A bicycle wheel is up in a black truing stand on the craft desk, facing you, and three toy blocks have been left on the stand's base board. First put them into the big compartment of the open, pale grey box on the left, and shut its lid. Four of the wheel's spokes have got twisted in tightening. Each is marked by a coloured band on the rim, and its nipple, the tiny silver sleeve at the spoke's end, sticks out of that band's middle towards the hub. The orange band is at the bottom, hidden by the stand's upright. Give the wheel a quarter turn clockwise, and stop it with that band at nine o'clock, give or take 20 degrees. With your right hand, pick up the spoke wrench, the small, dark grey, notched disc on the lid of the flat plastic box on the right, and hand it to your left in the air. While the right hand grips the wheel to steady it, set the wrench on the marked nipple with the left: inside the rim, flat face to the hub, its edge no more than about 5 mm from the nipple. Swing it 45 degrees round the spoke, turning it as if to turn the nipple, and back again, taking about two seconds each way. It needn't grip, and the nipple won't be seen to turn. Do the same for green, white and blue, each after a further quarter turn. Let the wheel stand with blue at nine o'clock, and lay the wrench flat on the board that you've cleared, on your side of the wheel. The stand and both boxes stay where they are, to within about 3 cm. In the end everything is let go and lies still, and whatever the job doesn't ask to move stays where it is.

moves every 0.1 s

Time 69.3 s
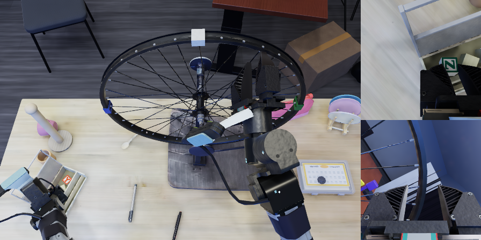C561 R536623356499471596535410473056 L374766321456581539568502573028

L500503499
L500504499
L500504499
L500503499
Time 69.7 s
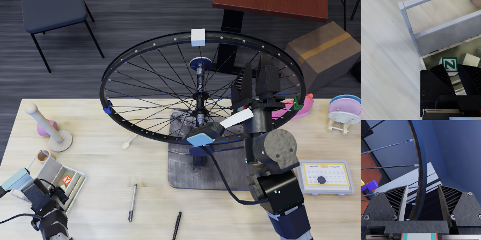C561 R536623356499471596535410473056 L374767321455581539568502573028

hold
hold
hold
hold
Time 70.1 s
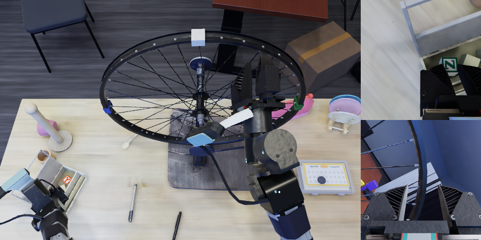C561 R536623356499471596535410473056 L374767321455580540567501574028

hold
hold
hold
L501500500499500499514
L501500500499500499508
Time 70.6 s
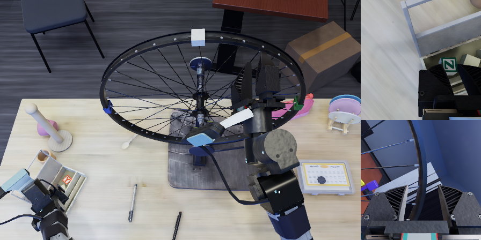C561 R536623356499471596535410473056 L374767321455580540567501574035

hold
hold
hold
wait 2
L505492494498500498500
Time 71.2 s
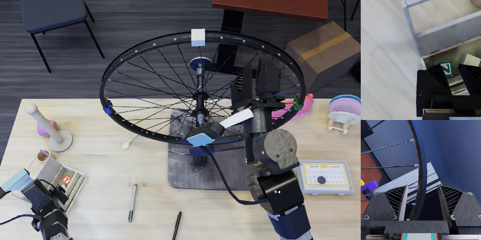C561 R536623356499471596535410473056 L374767321455580539567501574037

L508484490496500497500
L509472490497502498500
L508461492499503500500
L506453495500508502509
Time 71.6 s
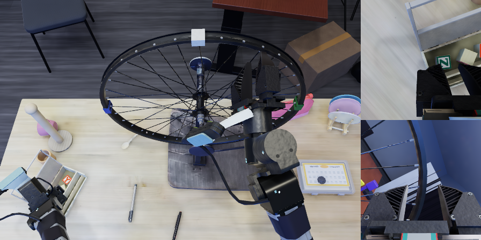C561 R536623356499471596535410473056 L376761319457582537567502574038

L506452497500514503509
L506453503499517504515
L507454509499519504510
L508455517499520504514
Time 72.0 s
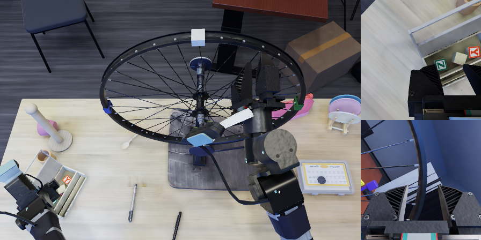C561 R536623356499471596535410473056 L374746320458580542575505566056

L508456521499520504510
L508461526499522503515
L509469530498523501510
L510476536499527500518
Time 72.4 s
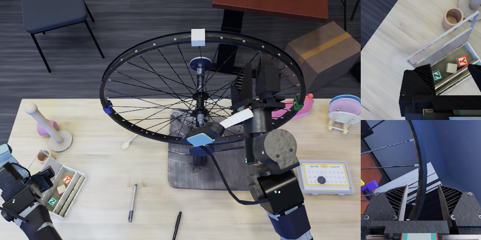C561 R536623356499471596535410473056 L373733327460578549582507556072

L511478541500530499513
L503488541502530498507
L494498538504529496500
L488509528503523495500
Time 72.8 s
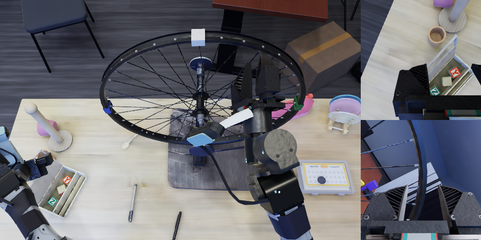C561 R536623356499471596535410473056 L370728341475577559594505533085

L483513517503516496500
L487512511503511498500
L491508510503508500500
L494508512504507502500
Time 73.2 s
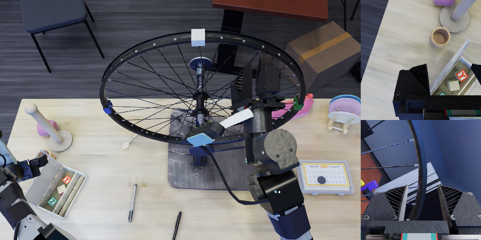C561 R536623356499471596535410473056 L365735342483579559596500528085

L494509512504506503500
L495512513505505503500
L497518513504505502500
L500524513503506501500
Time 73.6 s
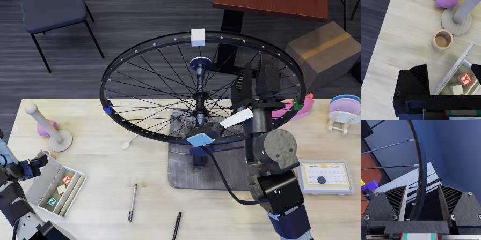C561 R536623356499471596535410473056 L363738344482578560596501527085

L501525514502508502500
L507514512504513506495
L513503509505519511495
L521496505506523515492
